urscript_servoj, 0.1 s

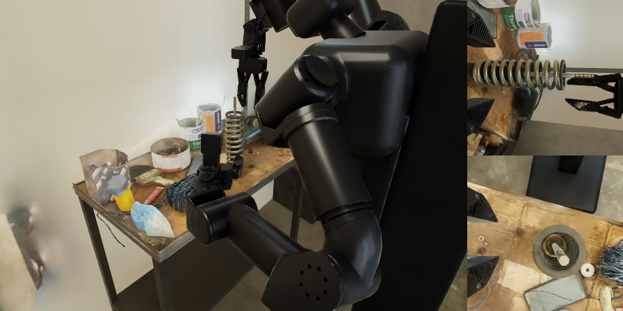R joints -132 -47 114 -129 -53 56 57, 365 -133 254, -1 9 -100, 97 23 1, 40. L joints 46 29 13 -140 21 4 -46, 278 99 176, 50 -85 -17, -86 -50 0, 61. Camera -261 720 648, 55 -67 -49, -77 -63 0
servoj([-2.2974, -0.8137, 1.9952, -2.2567, -0.9214, 0.9791, 0.9871]) # right
rq_move(157) # right
servoj([0.8080, 0.5027, 0.2189, -2.4358, 0.3621, 0.0690, -0.8013]) # left
rq_move(105) # left

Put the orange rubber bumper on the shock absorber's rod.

servoj([-2.2782, -0.9318, 2.0750, -2.3046, -0.8266, 0.9028, 0.9922]) # right
rq_move(154) # right
rq_move(101) # left
